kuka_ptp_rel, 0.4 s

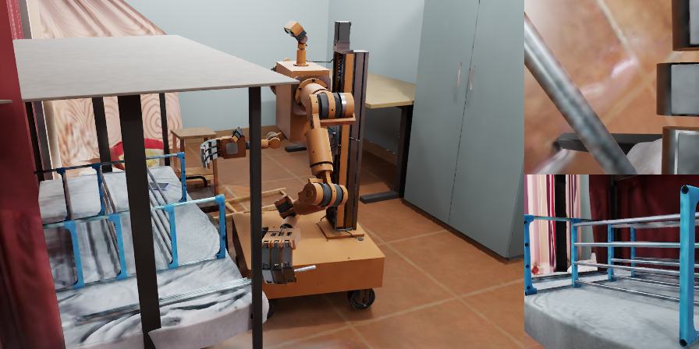R joints 54 -69 -85 -94 19 -27 90, 321 -323 216, -5 99 12, -59 -12 80, 114, tips -130 -31 146, -225 -161 109, -204 -194 105, -174 -219 94. L joints -89 -53 -27 93 59 -124 66, 281 610 13, 0 0 -100, -39 92 0, 36, tips -134 61 127, -131 103 125, -106 129 125, -84 155 110. Torso joints 358. Base. Camera 581 2130 964, -17 -92 -34, -98 18 0

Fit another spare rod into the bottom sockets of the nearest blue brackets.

R: GRIP(113.6)
L: PTP_REL {A1 0.09, A2 -0.52, A3 -0.19, A4 -1.09, A5 0.00, A6 0.47, A7 -0.43}
L: GRIP(34.4)
